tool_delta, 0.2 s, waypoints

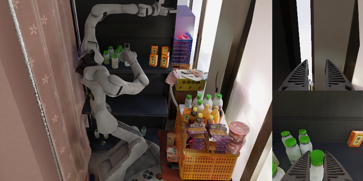R -77 962 1997, 0 40 91, 100 0 0, 44. L 326 575 2033, 84 16 52, 53 0 -85, 58. Camera 1661, 0 56 83, 100 0 0

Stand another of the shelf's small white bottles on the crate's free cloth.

R530502480501499500456 L500500500501500499501
